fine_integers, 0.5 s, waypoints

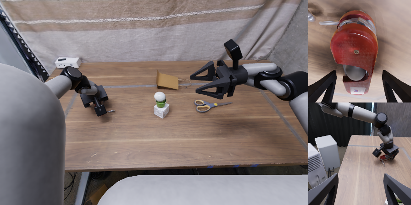R 421 -70 283, -9 98 -17, 100 9 1, 61. L 591 345 21, 30 18 -94, -51 86 0, 63. Base. Camera 64 59 571, 69 0 -72, 0 -100 0
42090,-6959,28296,-12574,-13885,-10692,6067,59130,34520,2139,-7322,27026,1356,6318,0,0,0

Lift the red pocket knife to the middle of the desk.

42089,-6954,28269,-12584,-13856,-10677,6117,59198,34348,2009,-7347,27053,1351,1945,-2,-4,-6
